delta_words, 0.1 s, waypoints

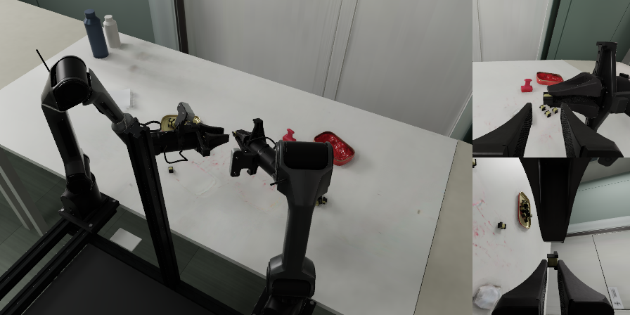R 15 769 816, -51 18 84, 8 -96 26, 12. L -37 762 813, 93 16 33, 36 -22 -91, 33. Camera 925, 0 72 69, 100 0 0

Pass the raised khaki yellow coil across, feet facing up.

R near 1 ccw 1 tipright 1 close 7 L right 12 down 2 away 3 tipaway 0 open 1
